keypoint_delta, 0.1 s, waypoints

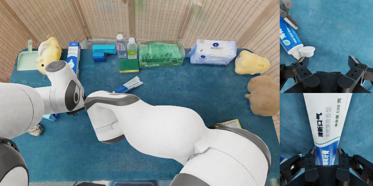R -143 843 201, -44 86 24, -48 0 -88, 41. L -265 829 218, 5 97 -22, -91 -5 -42, 85. Camera 866, 1 94 35, 100 -1 0

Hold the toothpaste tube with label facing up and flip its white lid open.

R500500500481500465519500535 L472463521499498499499499499
